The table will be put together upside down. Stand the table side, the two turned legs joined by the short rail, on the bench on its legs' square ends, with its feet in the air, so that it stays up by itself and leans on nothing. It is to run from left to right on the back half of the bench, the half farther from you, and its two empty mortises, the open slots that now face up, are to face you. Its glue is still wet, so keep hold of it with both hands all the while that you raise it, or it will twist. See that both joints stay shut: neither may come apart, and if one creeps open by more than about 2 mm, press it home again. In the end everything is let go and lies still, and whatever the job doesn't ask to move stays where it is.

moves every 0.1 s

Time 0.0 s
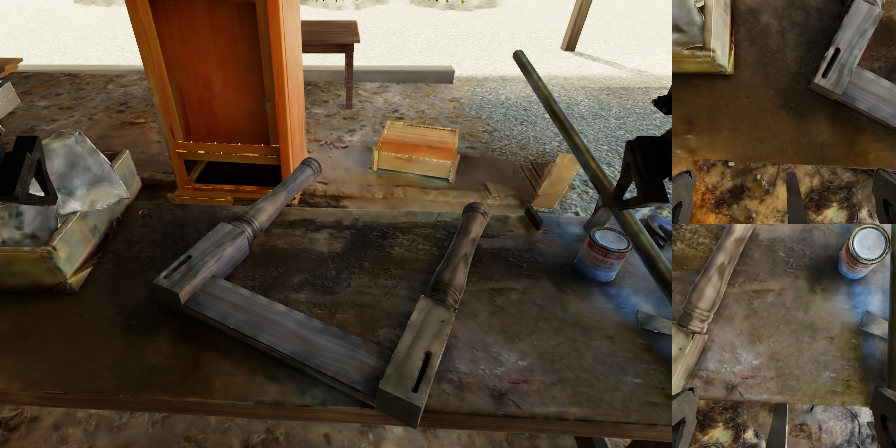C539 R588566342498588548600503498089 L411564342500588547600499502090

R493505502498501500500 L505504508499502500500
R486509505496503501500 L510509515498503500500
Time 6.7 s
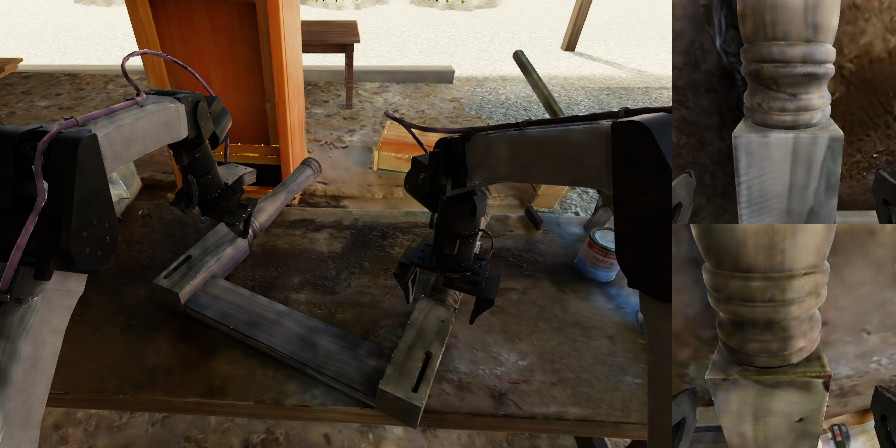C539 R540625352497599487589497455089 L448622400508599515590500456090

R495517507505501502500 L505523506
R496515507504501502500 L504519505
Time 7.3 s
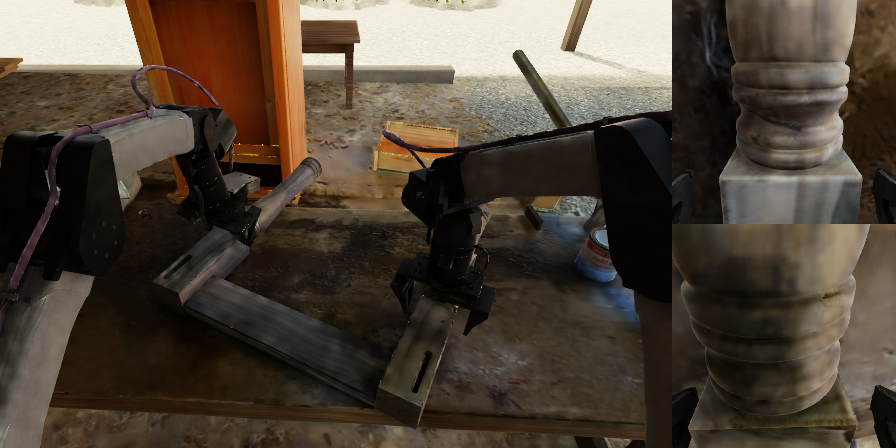C539 R539631352496599488589498454089 L449628401508598516590500456090

R497508505 L503516501
R498509504 L503517500
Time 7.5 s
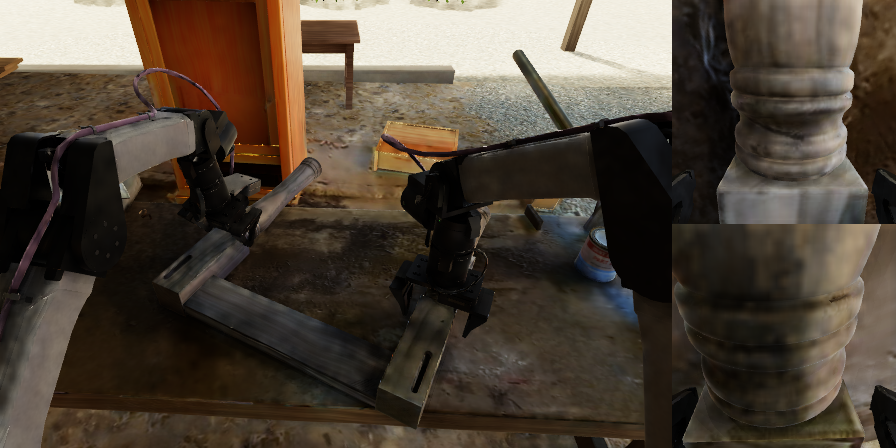C539 R539632352496599489589498454089 L449629402508598516590500456090

R498507505 L503514499
R498504505502500501460 L503510499500501500460
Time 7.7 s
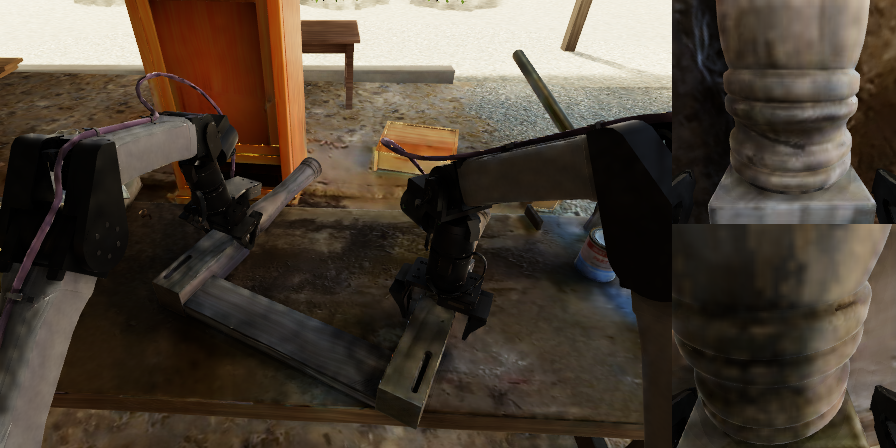C539 R539633352496599489589498454089 L449630402508598515590500456090

R497501505502500501460 L503507499500501500460
R498500505502500501460 L502506499500501500460
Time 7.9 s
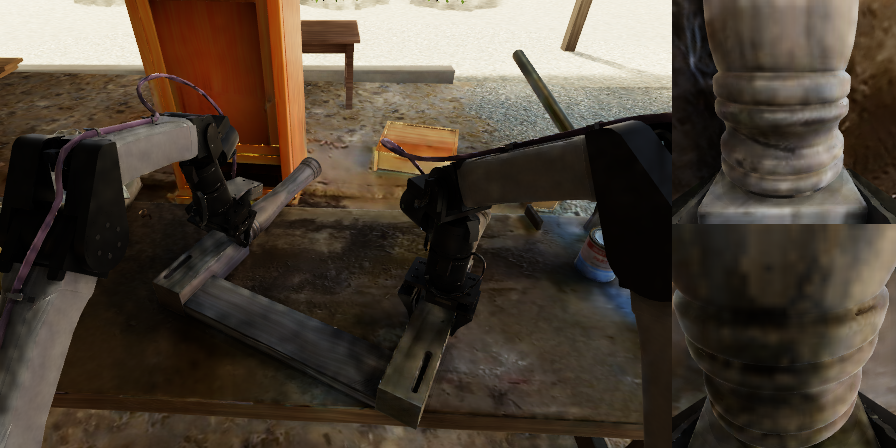C539 R538633352495599489589500454058 L450631402509598515589498455057

R500500504502500500460 L499506500500500501460
R500500504502500500460 L500505500500500501460
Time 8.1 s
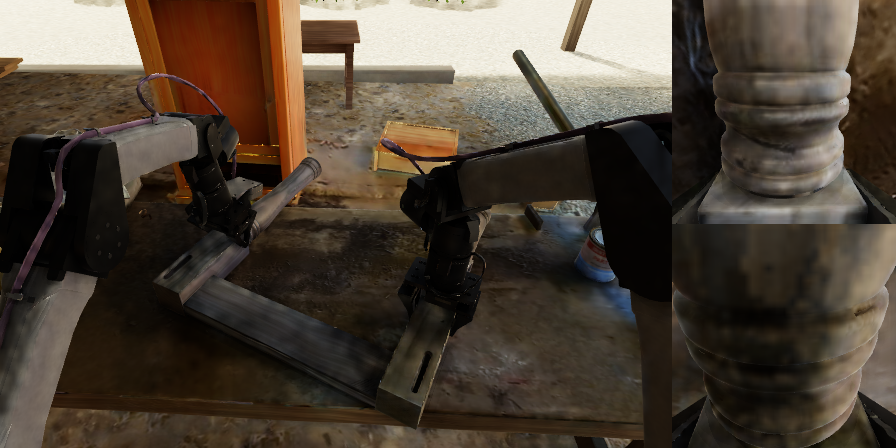C539 R538633352495599489589500454058 L450631402509598515589499455058

R500500503502500500460 L500506500500500501460
R500500503 L499506500
R500500504 L500506500
R500500504 L500506500
R500500504 L500506500
R500500504 L499505500
R500500504 L500506500
R500500503 L500505500
R500500503 L499506500
R500500503 L500505500
R500500503 L500505500
R500500503 L499506500
R500500503 L500505500
R501500502 L500506500
R501500502 L499505500
L500505500
L500505500
L500505500
L500505500
L499506500
L499505500
L499505500
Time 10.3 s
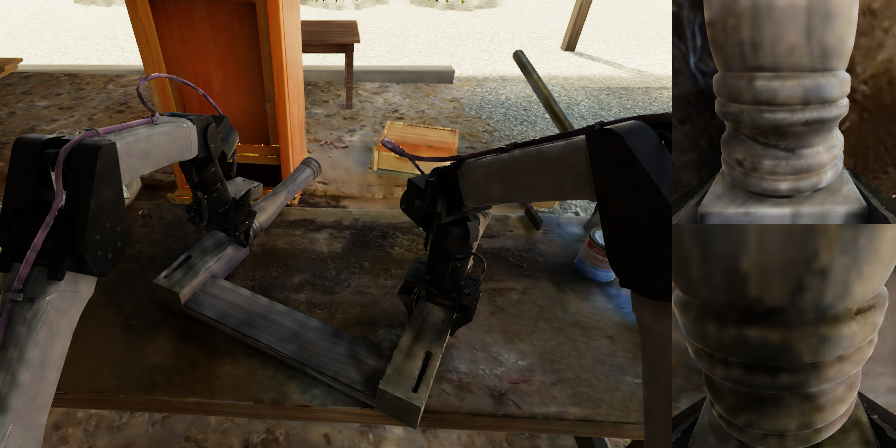C539 R538633352494599489589500454058 L450631402509598515589499455058

R501497503 L499504498500499501507
R501494505501498500490 L498502497499498502500
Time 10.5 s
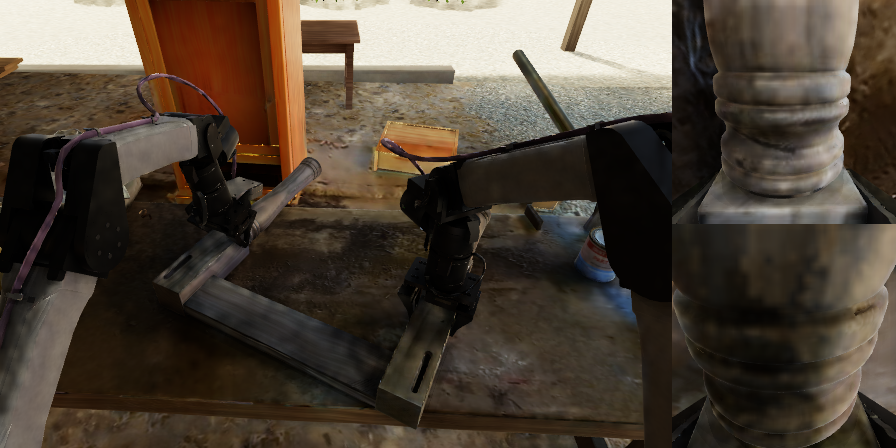C539 R538633352494599489589500454058 L450631402509598515589499455058

R502488508501495501490 L496497494498495503500
R503483511502492502490 L495491491497492503500
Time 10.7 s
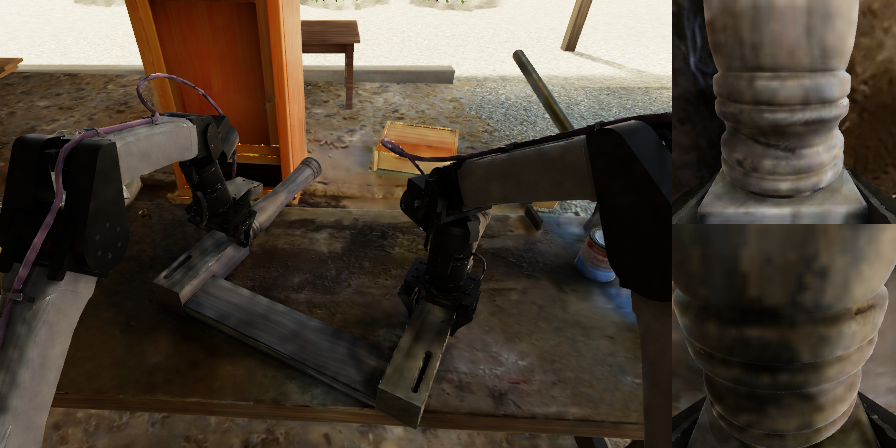C539 R538633352494599489589500454058 L450631402509598515590498456058

R504483516502488502490 L493492481492488505500
R507483519502485502490 L489492472488485506500
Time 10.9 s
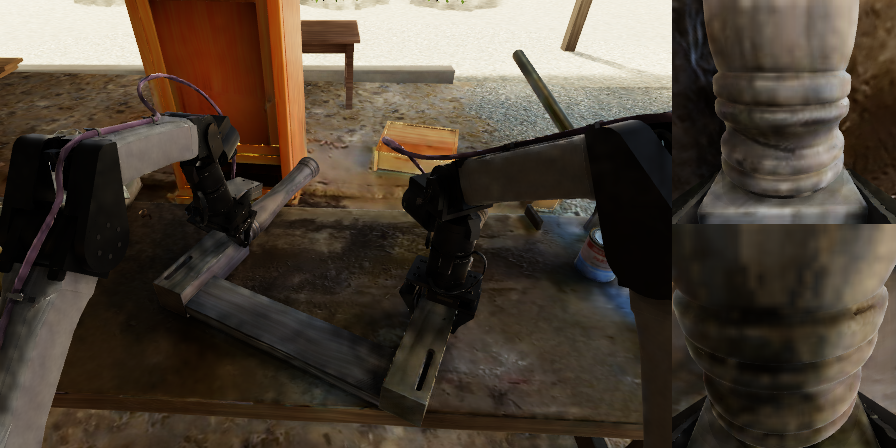C539 R539633354495599489590500457058 L450631401508599515591499458058

R507483520502482501490 L487492463484483507500
R506483518502481501490 L485493455481481507500
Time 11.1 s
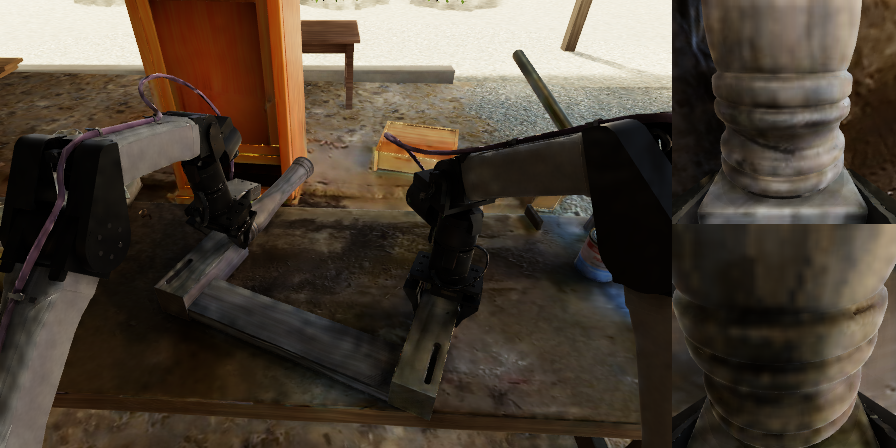C539 R541633356495599489592500461058 L449631400506599512593499463058

R505483518502480501490 L484493449478480507500
R505483519501480501490 L484492444477480507500
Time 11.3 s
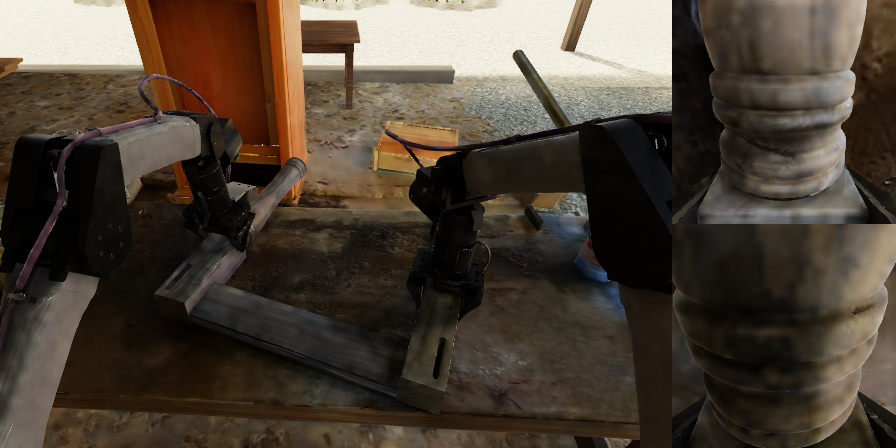C539 R542633359496599489594501466058 L448631397503600508595499468058

R504479521502479501490 L485484444480479506490
R503476522503479501490 L486475445484479504490
